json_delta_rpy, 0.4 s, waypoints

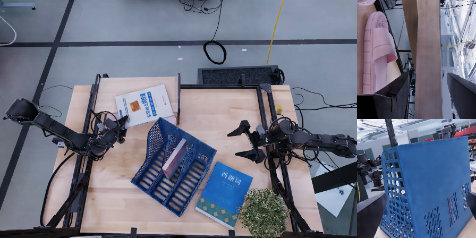R -35 -219 217, -23 97 9, 95 24 -19, 80. L 98 234 157, 84 -53 -8, 6 -6 100, 36. Camera -310 -36 1041, 42 4 -91, 2 -100 -3

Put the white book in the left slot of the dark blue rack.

{"right": {"position": {"x": 0.3, "y": 0.1, "z": -0.1}, "rotation": {"roll": 0.0, "pitch": 0.0, "yaw": -0.1}}, "left": {"position": {"x": 17.1, "y": 7.6, "z": -0.7}, "rotation": {"roll": -0.2, "pitch": -0.1, "yaw": 4.1}}}
